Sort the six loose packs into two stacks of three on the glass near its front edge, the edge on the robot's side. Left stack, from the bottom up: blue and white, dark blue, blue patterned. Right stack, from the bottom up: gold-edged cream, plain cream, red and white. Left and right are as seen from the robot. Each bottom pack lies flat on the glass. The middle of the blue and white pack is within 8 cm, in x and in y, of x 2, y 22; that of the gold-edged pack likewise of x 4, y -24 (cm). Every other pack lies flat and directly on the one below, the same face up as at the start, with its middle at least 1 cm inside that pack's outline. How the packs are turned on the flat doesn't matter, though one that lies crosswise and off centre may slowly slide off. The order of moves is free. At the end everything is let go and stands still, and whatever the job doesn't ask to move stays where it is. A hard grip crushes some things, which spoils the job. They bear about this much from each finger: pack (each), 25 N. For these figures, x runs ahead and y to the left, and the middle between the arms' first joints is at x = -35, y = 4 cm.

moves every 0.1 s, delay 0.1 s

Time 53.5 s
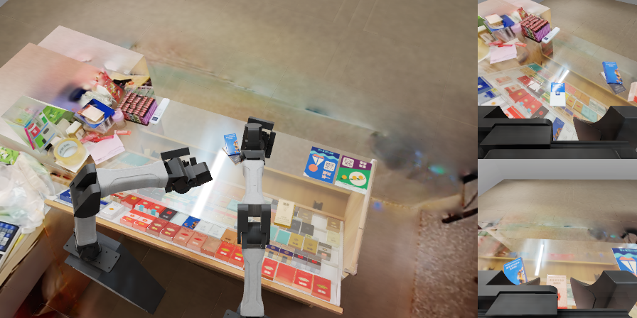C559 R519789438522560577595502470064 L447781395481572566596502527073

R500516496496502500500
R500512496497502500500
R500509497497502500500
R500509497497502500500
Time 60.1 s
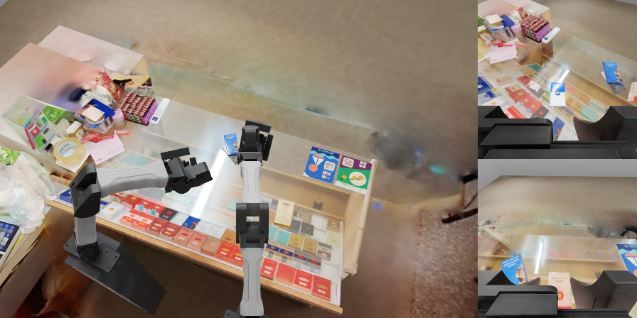C559 R517793437523562575595501470064 L447781395481572566596502527073

R504508496
R504508496
R503508496
R503508496
R503507497
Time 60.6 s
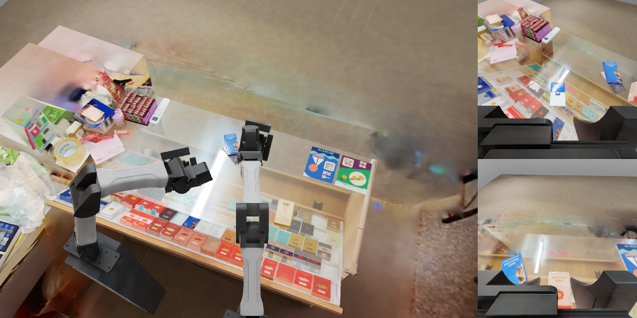C559 R517793437523562575595501470064 L447781395481572566596502527073

R503507497
R502507497
R502506497
R501503499
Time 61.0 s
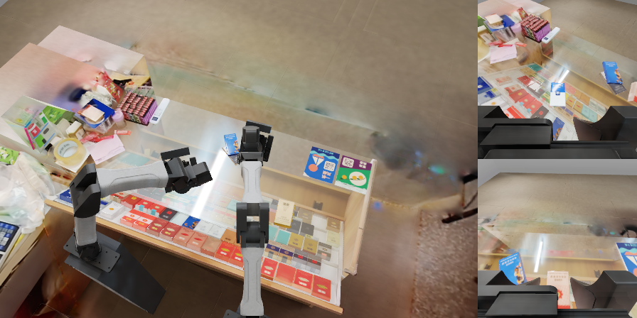C559 R517794436523563574595501470064 L447781395481572566596502527073

hold
R499498501
R499497501
R499497501
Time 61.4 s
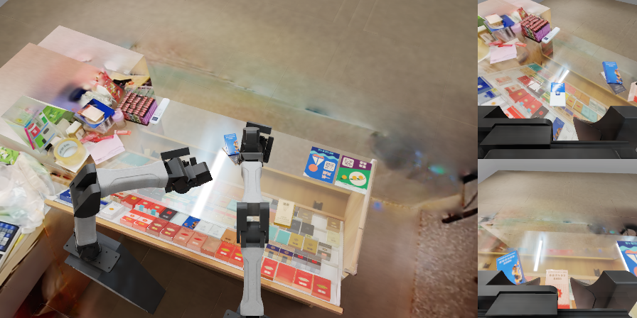C559 R518796436523564573595501470064 L447781395481572566596502527073

R499497501
R499497501
R499497501
R499497501
R499497501
R501500501500501500500
R504503500
R504507500499502500500
R503511499498502500500
R503514499
R503514499498501500500
R503513499498501500500
R503512499498502500500
